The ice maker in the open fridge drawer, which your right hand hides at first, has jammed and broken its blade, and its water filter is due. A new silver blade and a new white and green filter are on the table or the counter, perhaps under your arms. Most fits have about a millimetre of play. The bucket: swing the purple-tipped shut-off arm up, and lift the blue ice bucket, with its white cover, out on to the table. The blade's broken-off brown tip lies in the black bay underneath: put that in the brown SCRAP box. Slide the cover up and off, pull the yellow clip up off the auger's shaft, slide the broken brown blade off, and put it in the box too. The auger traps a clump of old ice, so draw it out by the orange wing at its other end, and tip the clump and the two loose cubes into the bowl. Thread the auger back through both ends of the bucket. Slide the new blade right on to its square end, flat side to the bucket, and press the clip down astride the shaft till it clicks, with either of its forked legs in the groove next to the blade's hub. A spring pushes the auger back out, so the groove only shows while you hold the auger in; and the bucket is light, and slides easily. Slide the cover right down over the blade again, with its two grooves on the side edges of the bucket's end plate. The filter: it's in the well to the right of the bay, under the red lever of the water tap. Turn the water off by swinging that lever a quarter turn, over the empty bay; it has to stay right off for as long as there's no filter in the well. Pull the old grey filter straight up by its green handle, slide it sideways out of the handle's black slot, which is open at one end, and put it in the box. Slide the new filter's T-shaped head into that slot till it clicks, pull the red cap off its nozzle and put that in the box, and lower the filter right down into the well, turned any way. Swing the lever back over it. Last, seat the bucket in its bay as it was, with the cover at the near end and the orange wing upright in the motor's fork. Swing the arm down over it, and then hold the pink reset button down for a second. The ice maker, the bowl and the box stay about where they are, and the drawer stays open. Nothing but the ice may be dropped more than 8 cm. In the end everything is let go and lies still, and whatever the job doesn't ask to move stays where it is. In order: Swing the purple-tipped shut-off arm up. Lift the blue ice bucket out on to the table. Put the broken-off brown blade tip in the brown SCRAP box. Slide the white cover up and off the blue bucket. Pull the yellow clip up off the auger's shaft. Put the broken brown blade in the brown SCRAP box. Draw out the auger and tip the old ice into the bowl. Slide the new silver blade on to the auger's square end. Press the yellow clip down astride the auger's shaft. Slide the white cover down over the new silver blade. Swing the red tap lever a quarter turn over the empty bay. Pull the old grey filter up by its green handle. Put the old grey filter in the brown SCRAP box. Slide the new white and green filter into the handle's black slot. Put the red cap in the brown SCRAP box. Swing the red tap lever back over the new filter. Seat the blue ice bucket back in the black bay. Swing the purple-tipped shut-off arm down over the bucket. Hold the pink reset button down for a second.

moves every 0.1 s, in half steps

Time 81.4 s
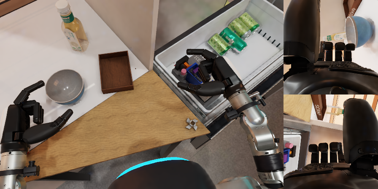C566 R530619329411466529533494594099e576625242 L436616299569483571572513432097e441628206

R507518512505496470486
R515538524510492441486
R521552534516488417480
R522558534515488415488
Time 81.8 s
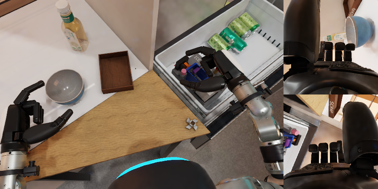C566 R532624333403496522523478595077e579620247 L436616299569483571572513432097e441628206

R526560535515488413482
R528560536513490415487
R531560534513490413481
R533558535513490413487
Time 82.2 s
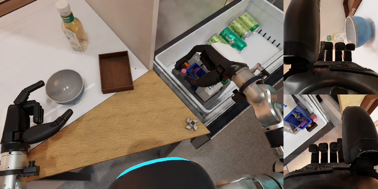C566 R534633338411544515498463593050e581612255 L436616299569483571572513432097e441628206

R537556536513490413481
R540556537515492413487
R547558534516496411487
R549556535516496409493
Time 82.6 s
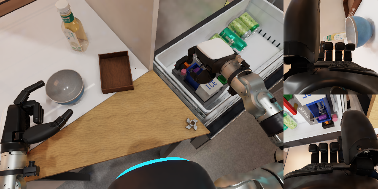C566 R538643343442580515471463588028e580607262 L436616299569483571572513432097e441628206

R545550534516494409500
R547546534519494408500
R546544530519494408500
R544542529521494408500
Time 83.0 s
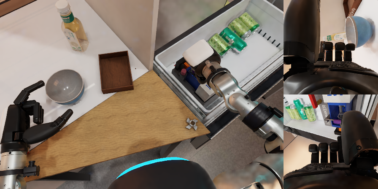C566 R543653347488597520447477582026e576608269 L436616299569483571572513432097e441628206

R542536529521494408500
R542532531522494409500
R535512525519498439500
R524494518514500468500
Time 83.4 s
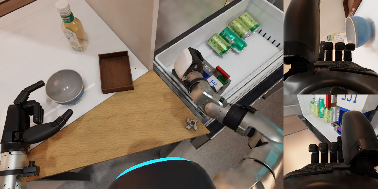C566 R547661349528592528437496577026e570613274 L436616299569483571572513432097e441628206

R519482515511504490500
R511482513507504496500
R509480515507502498500
R507482514507502498500
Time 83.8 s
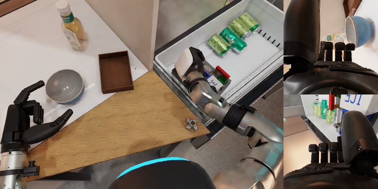C566 R549660350531591529437497578026e570613274 L436616299569483571572513432097e441628206

R505486512506502499500
R504488507
R501492504
R500496502
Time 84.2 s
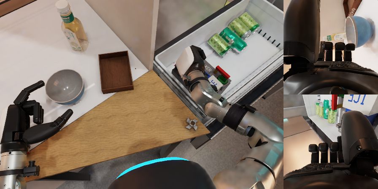C566 R549659351532590530438496578026e570613274 L436616299569483571572513432097e441628206

R500496502
hold
hold
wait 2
R500514502
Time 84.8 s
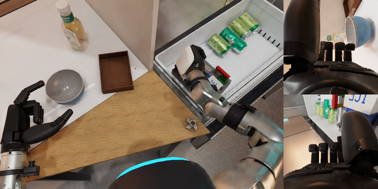C566 R549658351531590531438495578026e570613274 L436616299569483571572513432097e441628206

R500530502
R501542502
R504550499
R505536497
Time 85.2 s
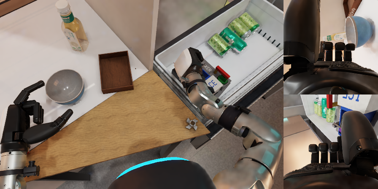C566 R548664352530590531438494578026e568616274 L436616299569483571572513432097e441628206

R505520497
R503510495
R501510494
R501510494499500498477
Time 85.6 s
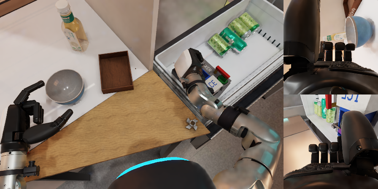C566 R549664352531590532438494578019e568616274 L436616299569483571572513432097e441628206

R501510494499500498477
R501508496498500500492
R501508496498500500492
R501508496498500500492
R502500499490500514492
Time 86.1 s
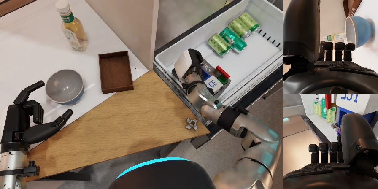C566 R549664352531589532438494578012e568616274 L436616299569483571572513432097e441628206

R502492500483500527492
R502486500478500540492
R506484501475504543492
R505482503477504544492
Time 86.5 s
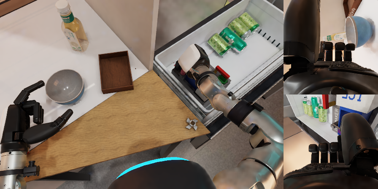C566 R549662353512597522438490578012e571611274 L436616299569483571572513432097e441628206

R506484501475506543491
R507484504476506546491
R508484502476506546491
R509484504476506546491
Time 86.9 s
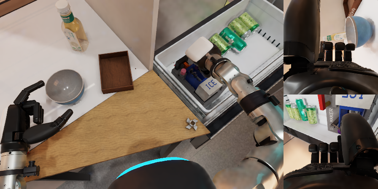C566 R549659353489599508442487581013e572607275 L436616299569483571572513432097e441628206

R510484502474506545491
R508492500482506533491
R505498497491506518491
R503500497498504508526
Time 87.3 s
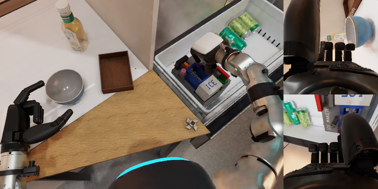C566 R550657354475597501446485583013e570605278 L436616299569483571572513432097e441628206

R501500496497502503526
R503500497497502503517
R498494501499502504506
R493492502
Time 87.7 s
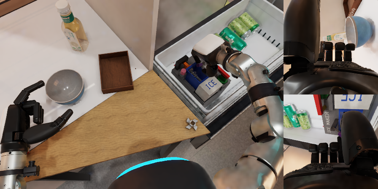C566 R552658353475597499448487584027e570605278 L436616299569483571572513432097e441628206

R495492503
R495492503
R495494503
R498496501
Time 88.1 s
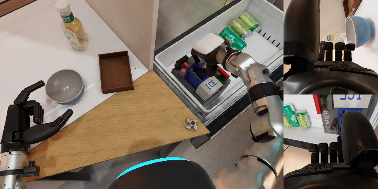C566 R551658353474596499448487584027e570605278 L436616299569483571572513432097e441628206

hold
hold
hold
R492508498511496490500
R485518494521492482500
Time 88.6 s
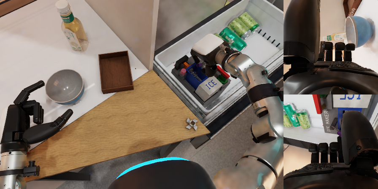C566 R550659353476597501447486583027e571606277 L436616299569483571572513432097e441628206

R479520493529488474500
R474516496531486473500
R485506502523490481500
R495498505513496489500
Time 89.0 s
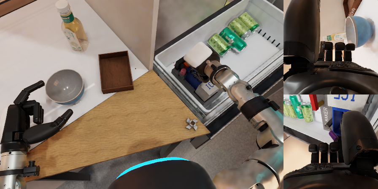C566 R547662351487598512440482578027e573609272 L436616299569483571572513432097e441628206

R501502506505498495486
R505510503503500497486
R507516504500500498476
R509516506500500498484
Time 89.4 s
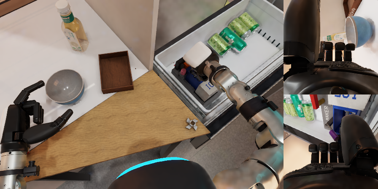C566 R547663352488598514439481577001e573609273 L436616299569483571572513432097e441628206

R508514502
R504508501
hold
hold
hold
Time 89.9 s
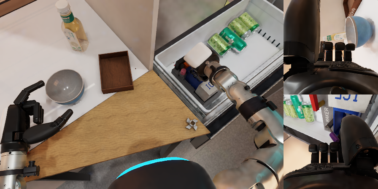C566 R548664352488598514440482578000e573610273 L436616299569483571572513432097e441628206

hold
hold
hold
hold
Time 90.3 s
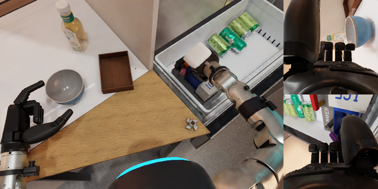C566 R548664352489598514439482577000e573610273 L436616299569483571572513432097e441628206

hold
R507488504502500499500
R515474508503502497500
R521464513506502493500
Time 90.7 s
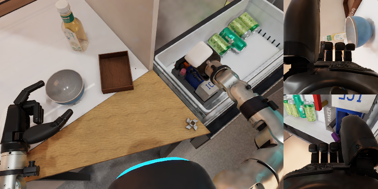C566 R549662353490598515439482577000e573609273 L436616299569483571572513432097e441628206

R522460518509502490500
R528462521511504488500
R531464524512504486500
R531470524511504488500
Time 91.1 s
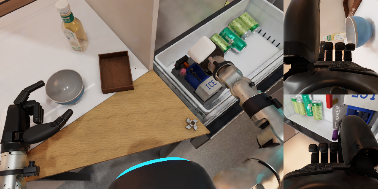C566 R552657356496598520438482576000e573607273 L436616299569483571572513432097e441628206

R532476522509504490500
R525486514506504493500
R517492506
R512494503
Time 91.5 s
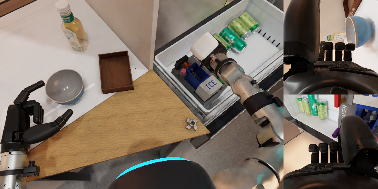C566 R555656358499597523438482576000e573607274 L436616299569483571572513432097e441628206

R510496502
R510496502
R510496502
R508496502
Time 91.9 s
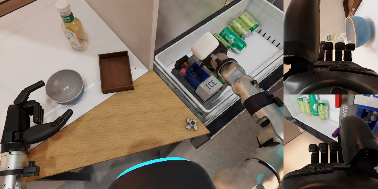C566 R555655358499597523438482576000e573606274 L436616299569483571572513432097e441628206

R506498501
R504498501
hold
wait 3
R489496479496500499514
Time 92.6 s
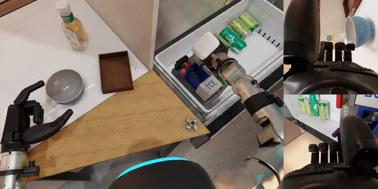C566 R556655358501597523439482577000e573606273 L436616299569483571572513432097e441628206

R478490457494500499508
R479494433472502495540
R485498420452504494540
R508514409443500496540
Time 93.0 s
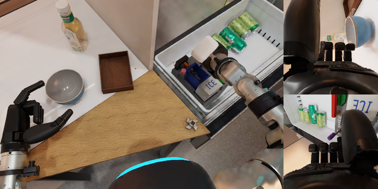C566 R556654348506600506441499581039e575602272 L436616299569483571572513432097e441628206

R530526404445496499540
R524522436465494502535
R504514468481496503519
R490506489493496502508
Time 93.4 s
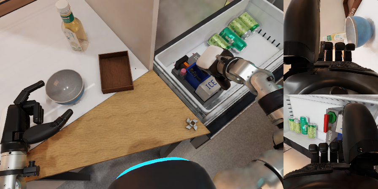C566 R561656338508599488440515579074e577599271 L436616299569483571572513432097e441628206

R491504496497498503505
R491504496499498504505
R491504496499498504505
R493504496499498504505
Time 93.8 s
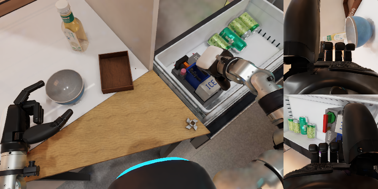C566 R560656338507599487440515578074e577599271 L436616299569483571572513432097e441628206

R494502499500498502505
R496502499500500500505
hold
hold
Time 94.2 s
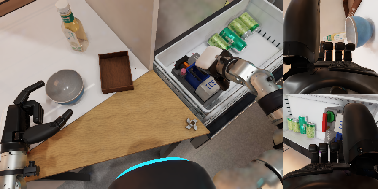C566 R560656337507599487439514578074e577599271 L436616299569483571572513432097e441628206

hold
hold
R500526500
R500550500
R502560500500498500495
